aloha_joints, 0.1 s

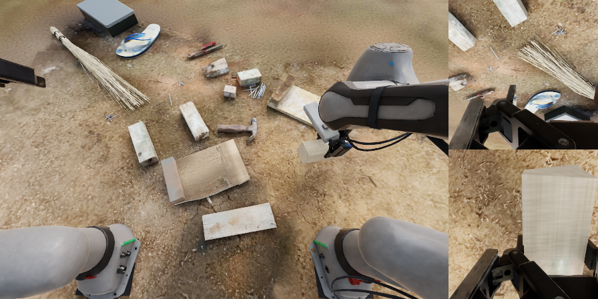R joints -21 -18 29 -158 9 129 79, 319 -349 115, -22 -4 -97, 96 18 -22, 63. L joints 5 -63 7 -159 2 126 9, 350 445 398, 49 1 -87, 0 100 1, 88. Camera 59 -4 699, 40 1 -92, 1 -100 -1
[0.082, -1.102, 0.117, -2.770, 0.027, 2.193, 0.158, 1.00, -0.365, -0.307, 0.514, -2.752, 0.154, 2.253, 1.378, 0.71]

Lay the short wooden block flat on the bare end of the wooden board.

[0.082, -1.102, 0.117, -2.770, 0.027, 2.193, 0.158, 1.00, -0.359, -0.330, 0.511, -2.758, 0.161, 2.246, 1.372, 0.26]
